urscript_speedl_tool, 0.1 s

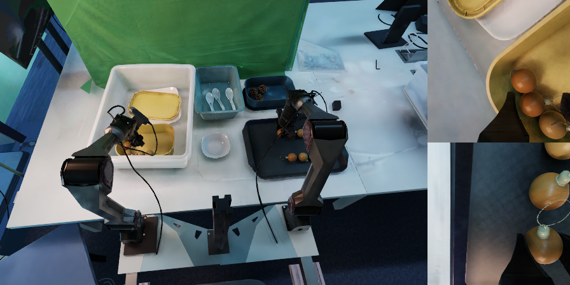R 298 846 552, 0 100 -3, 27 -3 -96, 36. L -355 811 507, -26 90 35, 76 41 -50, 51. Camera 893, 0 86 51, 100 1 0

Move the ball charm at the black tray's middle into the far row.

speedl(in_tool([-0.003, 0.007, 0.018, -0.02, -0.02, 0.00]), a=5) # right
rq_move(192) # right
speedl(in_tool([0.000, 0.000, 0.000, 0.00, 0.00, 0.00]), a=5) # left
rq_move(122) # left
